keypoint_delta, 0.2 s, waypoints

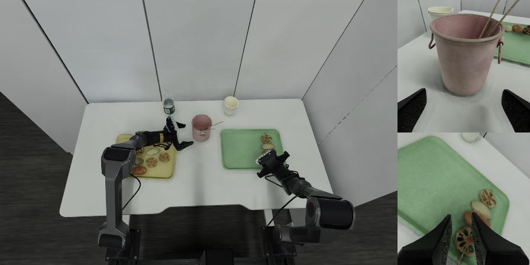R 312 946 429, -15 63 76, 76 -41 50, 25. L -42 984 564, 85 41 34, 37 -1 -93, 98. Camera 1034, 1 86 50, 100 -2 0

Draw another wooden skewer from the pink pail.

R484486517501509491491492505 L500500500502500496498500505
